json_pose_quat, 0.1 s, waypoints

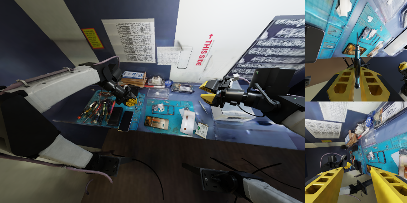R 350 -190 223, 50 75 -43, -17 -40 -90, 52. L 314 158 140, -10 -61 -79, 53 -70 48, 6. Camera 76 5 554, 52 10 -85, 10 -99 -5
{"right": {"position": [0.350, -0.190, 0.223], "rotation": [0.503, -0.819, 0.213, -0.177], "gripper": 0.052}, "left": {"position": [0.314, 0.158, 0.140], "rotation": [0.298, 0.913, 0.246, -0.134], "gripper": 0.006}}

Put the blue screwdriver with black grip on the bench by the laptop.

{"right": {"position": [0.350, -0.164, 0.210], "rotation": [0.564, -0.785, 0.236, -0.104]}, "left": {"position": [0.326, 0.111, 0.165], "rotation": [0.362, 0.903, 0.187, -0.137], "gripper": 0.000}}
